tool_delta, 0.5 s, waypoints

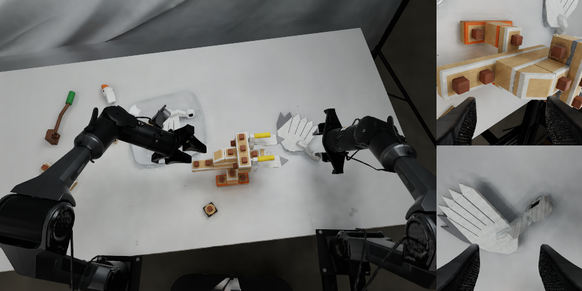R 238 745 321, -23 92 31, 8 33 -94, 49. L -99 690 279, 73 68 -5, 68 -71 17, 55. Camera 840, -5 92 40, 100 6 0

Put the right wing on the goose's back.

R494503505500497573501 L500487502485497430499
